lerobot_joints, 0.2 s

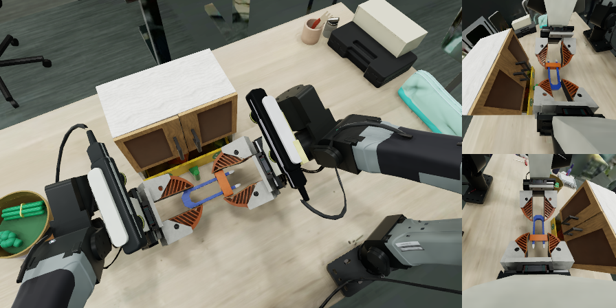R joints 14 76 37 -13 -51 -64, 258 -31 128, 17 86 -49, 96 -3 29, 53. L joints -8 84 41 -20 60 78, 262 48 122, 11 -89 -45, -96 3 -28, 35. Camera 66 58 659, 41 -21 -89, -46 -89 0
{"right_j1.pos": 14.4, "right_j2.pos": 75.7, "right_j3.pos": 37.1, "right_j4.pos": -13.0, "right_j5.pos": -51.5, "right_j6.pos": -64.2, "right_grip.pos": 49, "left_j1.pos": -7.9, "left_j2.pos": 83.7, "left_j3.pos": 40.8, "left_j4.pos": -19.9, "left_j5.pos": 60.5, "left_j6.pos": 77.5, "left_grip.pos": 33}

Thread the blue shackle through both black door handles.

{"right_j1.pos": 14.6, "right_j2.pos": 75.4, "right_j3.pos": 38.4, "right_j4.pos": -17.1, "right_j5.pos": -48.0, "right_j6.pos": -65.0, "right_grip.pos": 36, "left_j1.pos": -7.5, "left_j2.pos": 83.8, "left_j3.pos": 40.8, "left_j4.pos": -20.3, "left_j5.pos": 59.7, "left_j6.pos": 77.9, "left_grip.pos": 19}
